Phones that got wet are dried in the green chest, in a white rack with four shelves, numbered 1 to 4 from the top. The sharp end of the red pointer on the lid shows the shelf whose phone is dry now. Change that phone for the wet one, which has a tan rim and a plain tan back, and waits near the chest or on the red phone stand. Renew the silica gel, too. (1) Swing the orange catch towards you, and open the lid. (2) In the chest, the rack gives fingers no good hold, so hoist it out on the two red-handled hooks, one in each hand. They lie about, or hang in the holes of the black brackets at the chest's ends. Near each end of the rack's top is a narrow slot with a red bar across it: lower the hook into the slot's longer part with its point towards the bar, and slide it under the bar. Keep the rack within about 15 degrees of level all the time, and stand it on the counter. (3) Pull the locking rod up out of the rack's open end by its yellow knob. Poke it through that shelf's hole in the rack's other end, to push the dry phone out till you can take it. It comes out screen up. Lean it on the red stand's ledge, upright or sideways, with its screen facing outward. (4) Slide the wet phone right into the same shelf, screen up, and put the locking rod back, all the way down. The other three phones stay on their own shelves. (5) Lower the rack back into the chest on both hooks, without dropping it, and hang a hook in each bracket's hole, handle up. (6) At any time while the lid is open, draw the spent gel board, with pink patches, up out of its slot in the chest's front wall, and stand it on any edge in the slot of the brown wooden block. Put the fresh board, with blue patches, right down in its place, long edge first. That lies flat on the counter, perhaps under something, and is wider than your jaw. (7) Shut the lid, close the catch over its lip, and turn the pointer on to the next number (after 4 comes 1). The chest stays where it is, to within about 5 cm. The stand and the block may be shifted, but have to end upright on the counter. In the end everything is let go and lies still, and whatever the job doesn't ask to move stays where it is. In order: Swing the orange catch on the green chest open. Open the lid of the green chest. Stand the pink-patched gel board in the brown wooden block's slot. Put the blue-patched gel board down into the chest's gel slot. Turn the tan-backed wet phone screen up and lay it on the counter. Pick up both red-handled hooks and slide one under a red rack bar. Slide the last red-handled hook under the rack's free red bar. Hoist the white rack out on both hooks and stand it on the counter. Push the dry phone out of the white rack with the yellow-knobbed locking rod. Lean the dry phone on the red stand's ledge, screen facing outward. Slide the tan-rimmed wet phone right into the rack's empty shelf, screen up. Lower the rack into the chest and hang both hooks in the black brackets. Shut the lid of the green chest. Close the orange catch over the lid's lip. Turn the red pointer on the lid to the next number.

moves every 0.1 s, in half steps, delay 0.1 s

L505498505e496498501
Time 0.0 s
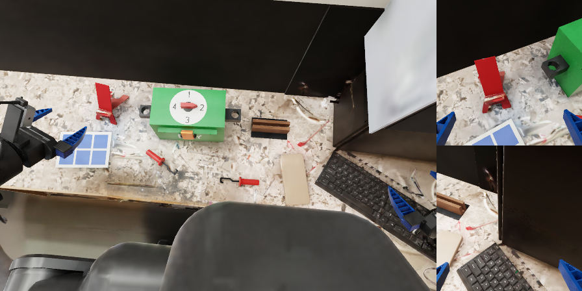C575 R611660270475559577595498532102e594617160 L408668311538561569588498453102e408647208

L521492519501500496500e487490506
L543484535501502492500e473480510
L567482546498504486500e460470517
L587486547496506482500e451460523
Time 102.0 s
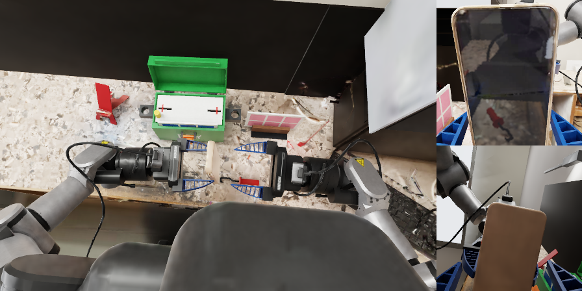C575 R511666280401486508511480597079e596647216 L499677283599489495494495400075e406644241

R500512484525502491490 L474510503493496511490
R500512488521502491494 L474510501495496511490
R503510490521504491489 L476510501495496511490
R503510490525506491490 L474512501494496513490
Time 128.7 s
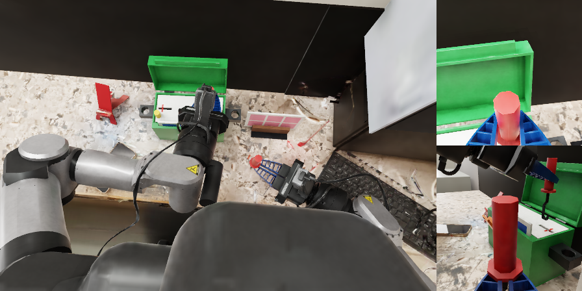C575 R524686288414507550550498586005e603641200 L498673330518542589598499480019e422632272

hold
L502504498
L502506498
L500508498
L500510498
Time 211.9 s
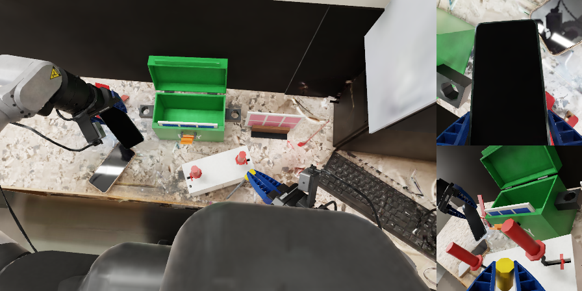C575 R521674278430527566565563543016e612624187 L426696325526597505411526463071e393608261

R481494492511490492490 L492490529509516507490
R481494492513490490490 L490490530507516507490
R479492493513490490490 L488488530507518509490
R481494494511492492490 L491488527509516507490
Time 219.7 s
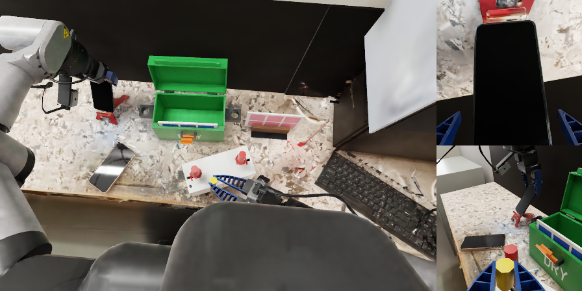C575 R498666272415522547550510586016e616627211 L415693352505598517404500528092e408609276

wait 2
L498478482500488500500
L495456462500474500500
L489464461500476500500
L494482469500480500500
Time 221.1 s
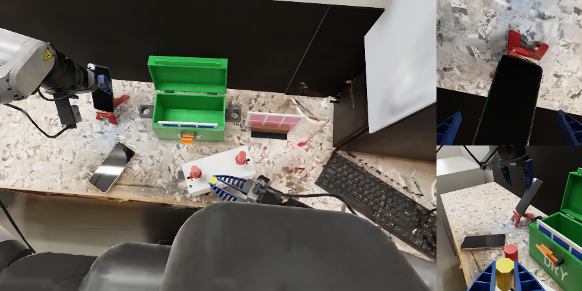C575 R498666272415522547550510586016e616627211 L413687337508599515402510486092e394602264

L493512479496480486505
L499512476496478482505
L495512476496480484500
L493514477494480487500
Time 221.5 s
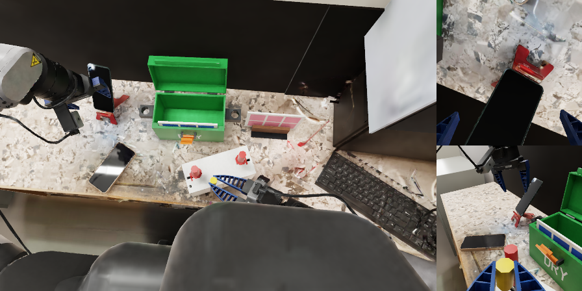C575 R498666272415522547550510586016e616627211 L413689333517598514406520471096e391603260

L497514474494478485500
L495512478496480486500
L495512476494480487500
L497512474494478485500
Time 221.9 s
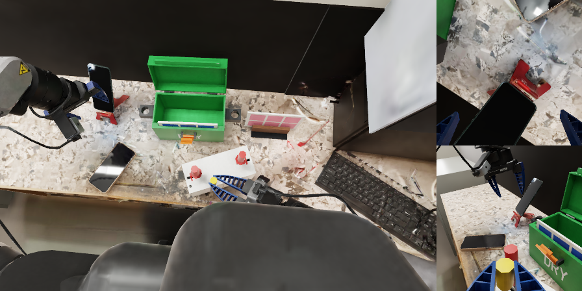C575 R498666272415522547550510586016e616627211 L412691328525596513414528457096e389603256

L495512476496480484500
L495512476496480484505
L495514476494478485505
L493514477494480487500
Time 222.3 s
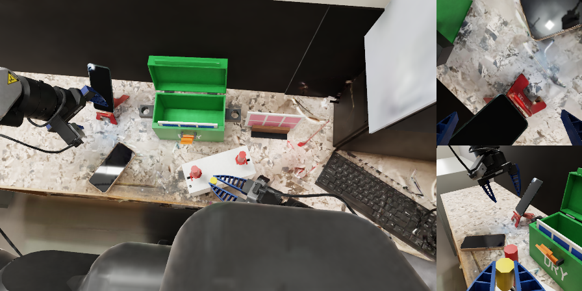C575 R498666272415522547550510586016e616627211 L412694323534593514425536444099e387603252

L493512477496480486500
L495512474496478484500
L495514476494480487500
L495514476494480487500
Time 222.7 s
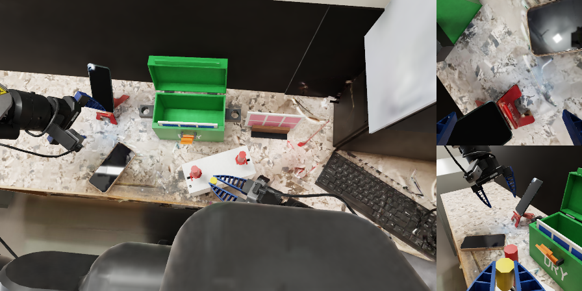C575 R498666272415522547550510586016e616627211 L411696319541590517438541433101e385604248

L495512476494478485500
L495512474494480487500
L495514476496480486500
L495514476496478484500
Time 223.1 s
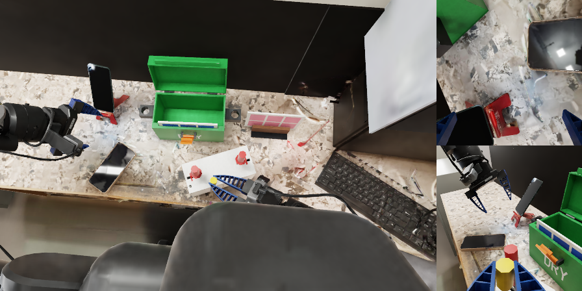C575 R498666272415522547550510586016e616627211 L411698314547586520453544423101e384605244

L495514474494480485500
L495514476494478485500
L497514476494476485500
L497514476496480486500
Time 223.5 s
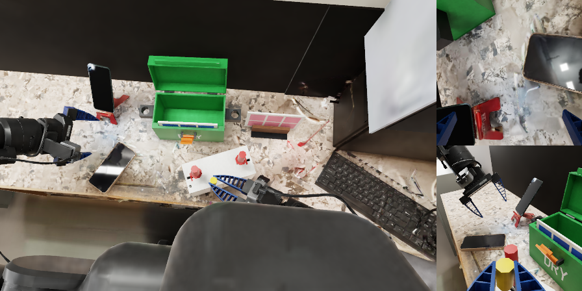C575 R498666272415522547550510586016e616627211 L410701310553581525471545416101e382606239

L499514474496482484500
L499514474494478483500
L497514476494478487500
L497514476496480486500
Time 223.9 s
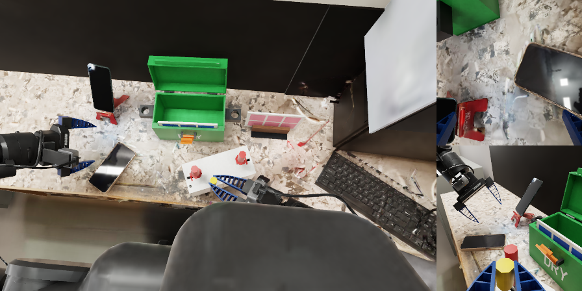C575 R498666272415522547550510586016e616627211 L410703305558576530488544411101e382608234

L499514474496478482500
L497514474494480485500
L497514476494480485500
L497514476494478485500
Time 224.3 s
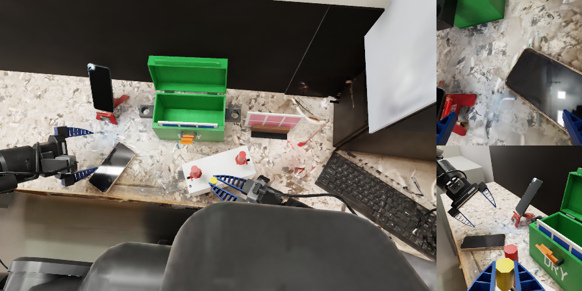C575 R498666272415522547550510586016e616627211 L409705300561571537506542409101e382611229

L497514474494480487500
L497512476496480484500
L499514476496476482500
L497514476494478485500
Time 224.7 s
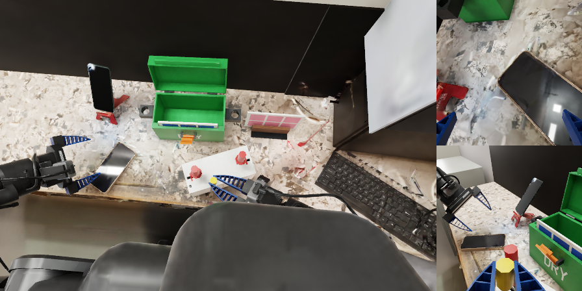C575 R498666272415522547550510586016e616627211 L409707296562565543524537410101e382614223

L497514476494480487500
L497512476496478484500
L497514474496480484500
L497514474494480485500
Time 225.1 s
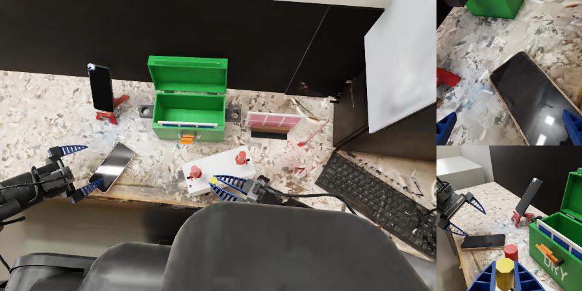C575 R498666272415522547550510586016e616627211 L409710291562560550541530414101e384617218

L497512476494478485500
L497512476496478486500
L497512478496480486500
L497512480496482486500
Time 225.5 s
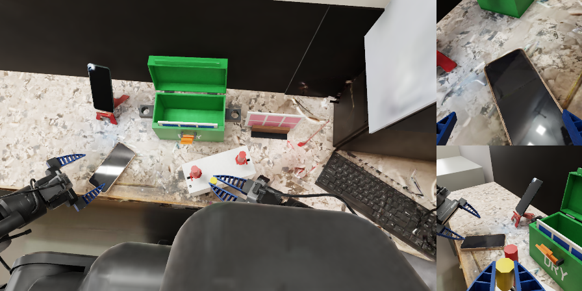C575 R498666272415522547550510586016e616627211 L408712287560555557555522420101e386621212

L498510482496484488500
L496508484497486490500
L496508486497486490500
L498508486497486490500
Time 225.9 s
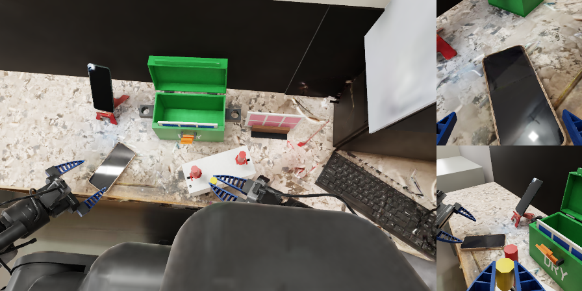C575 R498666272415522547550510586016e616627211 L408714283558552562565516426101e388623208

L500506486497488490500
L498506488497490492500
L497506490497490494500
L499506490497492494500
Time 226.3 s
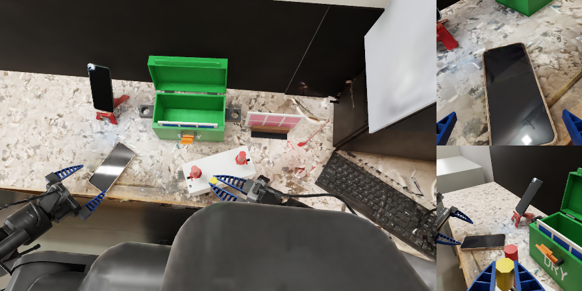C575 R498666272415522547550510586016e616627211 L408715281556550566572510431101e389625206

L499504492499494494500e510512485
L499504494499492496500e510512485
L497504492499492496500
L499504492499492494500
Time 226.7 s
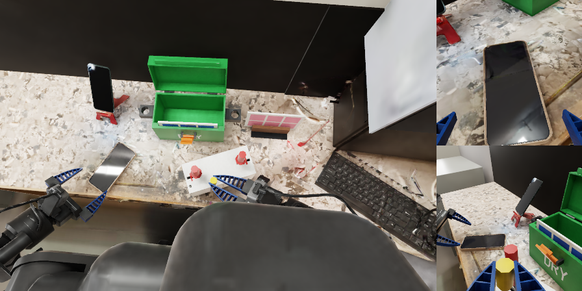C575 R498666272415522547550510586016e616627211 L407716280555549568575507434101e391626203

L499504492497492494500
L499504492497492494500
L499504492499492494500
L499506492499492494500
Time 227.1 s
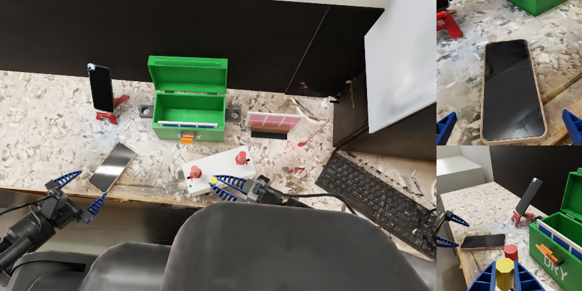C575 R498666272415522547550510586016e616627211 L407717278553548570578503438101e392627202

L499506490497492494500
L497504492497492496500
L499502494
hold
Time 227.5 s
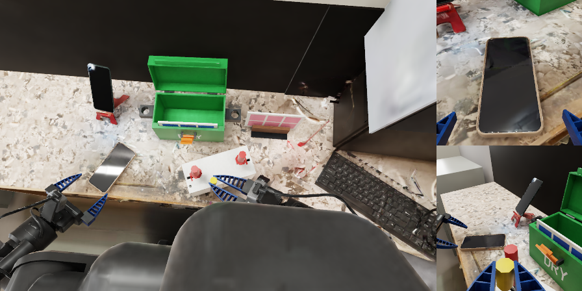C575 R498666272415522547550510586016e616627211 L407717277551547572581500442101e393628200

hold
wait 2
L505506509
L511510519
L515510522
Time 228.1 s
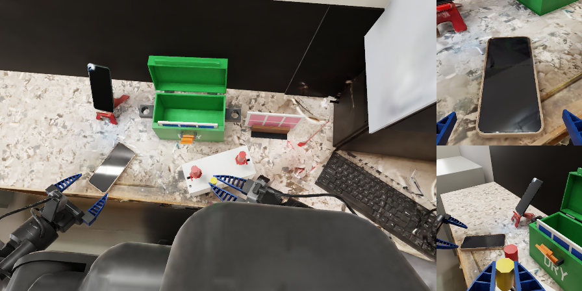C575 R498666272415522547550510586016e616627211 L407718277550547572582500443101e393628200

L515510520502502498500
L512508517
L512508517
L509506511
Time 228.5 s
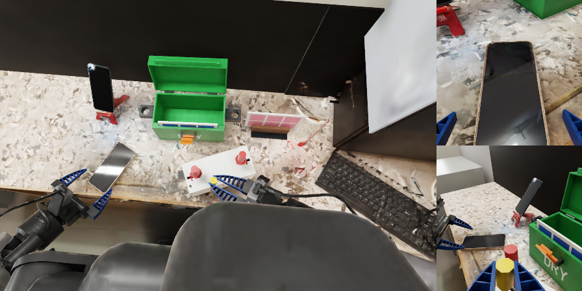C575 R498666272415522547550510586016e616627211 L410720281551546572582500442101e394631203

L509506511
L507508509
L507508509
L507508509
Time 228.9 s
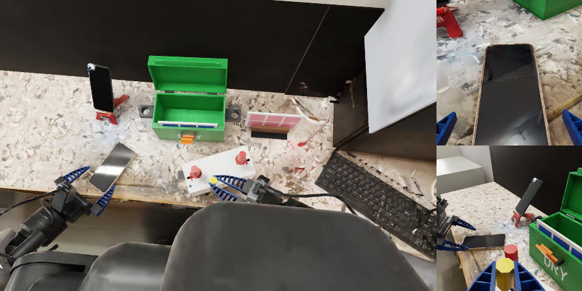C575 R498666272415522547550510586016e616627211 L411721283551546572582500442101e394632204

L507508509
L507506507
L505506505
L507506505
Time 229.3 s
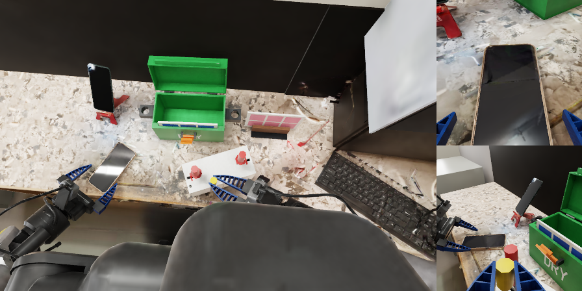C575 R498666272415522547550510586016e616627211 L412722285551546572582500442101e395633205

L507506507
L507506507
L505506507
L505506505
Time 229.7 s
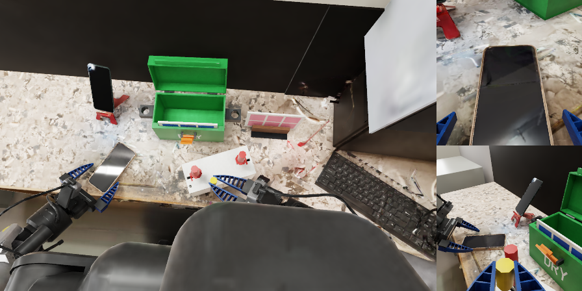C575 R498666272415522547550510586016e616627211 L413723286551546572582500442101e395634206

L505506507
L507508507
L507506507
L504504503500500500460
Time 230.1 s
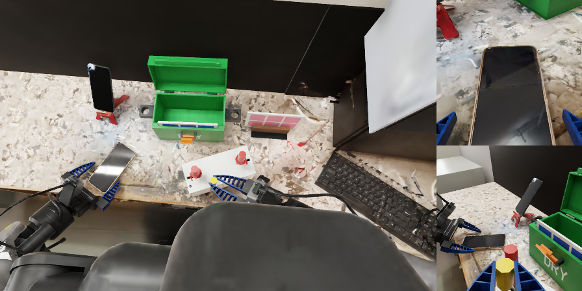C575 R498666272415522547550510586016e616627211 L414724287551546572582500442101e396635207

L502502500500500500460
L502502500500500500463
L500502500500500500477
L500502500500500500477
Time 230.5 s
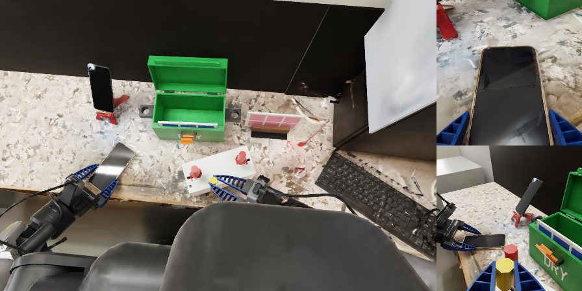C575 R498666272415522547550510586016e616627211 L414724288551546573582500443075e396636207

L500502500500500500477
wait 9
L511466494498506500490
L523430489498512500490
L526440486502514500490
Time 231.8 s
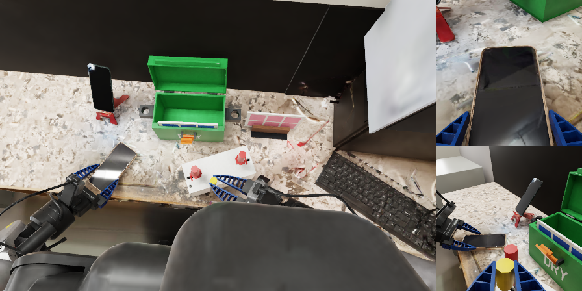C575 R498666272415522547550510586016e616627211 L416721287553547571580499441075e395633206

L526476486502514500490
L528492486500514500490
L529490488500516500490
L529490490502516500490
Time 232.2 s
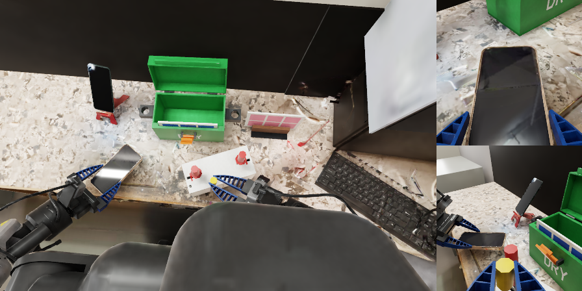C575 R498666272415522547550510586016e616627211 L421715284559547566575500433075e391627204

L520494495502510500490
L522492495502510498490
L525492493500512498490
L531492490500514500490
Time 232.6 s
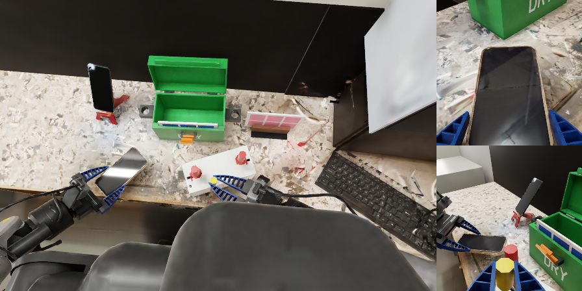C575 R498666272415522547550510586016e616627211 L425715282564546561569499428075e390626205

L531492490502516500490
L529492490502516500490
L518492496500510500490
L520492495500510498490
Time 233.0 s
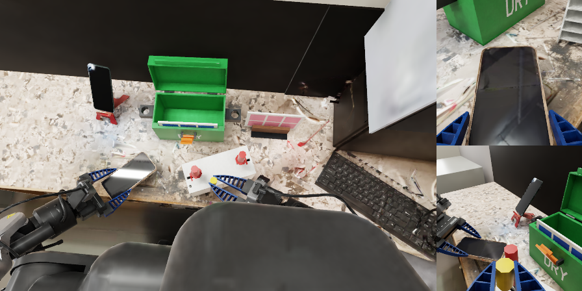C575 R498666272415522547550510586016e616627211 L430714280569547555562500422075e389626207

L525492491502512498490e500502502
L531492488502514500490e500502502
L531490490502514500490
L529492488500514498490
